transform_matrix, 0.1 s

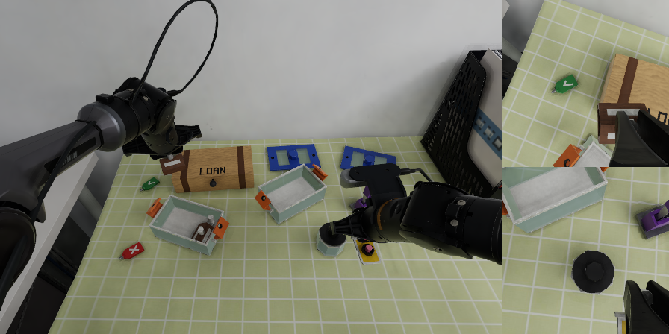R 283 -145 108, 48 2 -88, 8 -100 3, 11. L 447 232 149, 47 16 -87, 34 -94 1, 11. Camera 13 42 567, 67 2 -74, 0 -100 -3
right matrix: 0.874 0.082 0.479 0.283 0.085 -0.996 0.016 -0.145 0.479 0.027 -0.878 0.108; gripper: 0.011
left matrix: 0.814 0.339 0.472 0.447 0.297 -0.941 0.162 0.232 0.499 0.008 -0.867 0.149; gripper: 0.011

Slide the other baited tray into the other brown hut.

right matrix: 0.839 0.249 0.483 0.275 0.221 -0.968 0.115 -0.119 0.496 0.010 -0.868 0.114; gripper: 0.000
left matrix: 0.803 0.379 0.459 0.415 0.329 -0.925 0.190 0.206 0.496 -0.001 -0.868 0.162; gripper: 0.000
